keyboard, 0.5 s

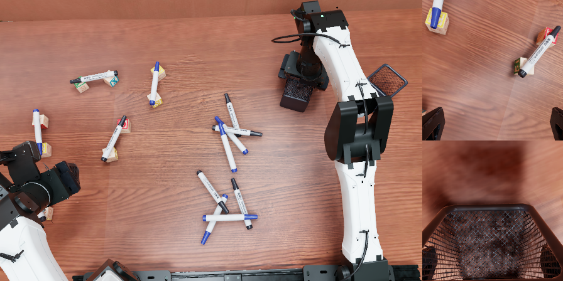R 217 853 479, 0 100 0, 94 0 -35, 78. L -353 731 192, -2 81 58, 92 -21 33, 78. Camera 896, -3 94 35, 100 3 0

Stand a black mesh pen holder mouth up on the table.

R> x10 L> a91 f46 s6 k28 q8 l6 x13
